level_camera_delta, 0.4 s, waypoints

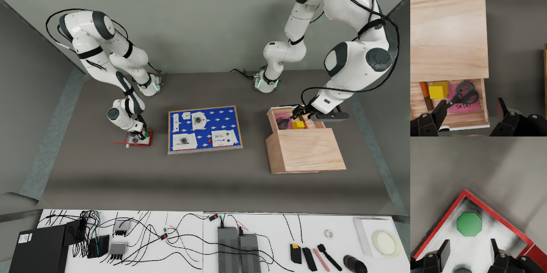R -540 1007 375, 0 100 0, 58 0 -82, 59. L 469 659 329, 0 100 0, -100 0 1, 72. Camera 1054, -4 94 33, 100 4 0

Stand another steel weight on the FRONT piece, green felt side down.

R503514502500498499501 L500500500500500500499
